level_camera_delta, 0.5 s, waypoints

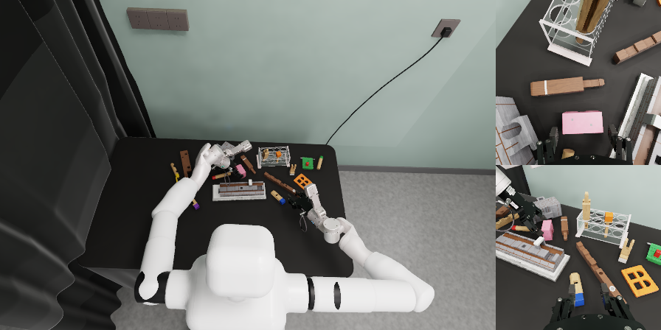R 238 1167 579, -43 43 80, 88 0 47, 35. L -17 1258 762, 43 87 25, 50 0 -87, 71. Camera 1309, 2 85 53, 100 -3 0

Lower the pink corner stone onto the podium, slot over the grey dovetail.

R500500500500500500501 L510518506500500500500
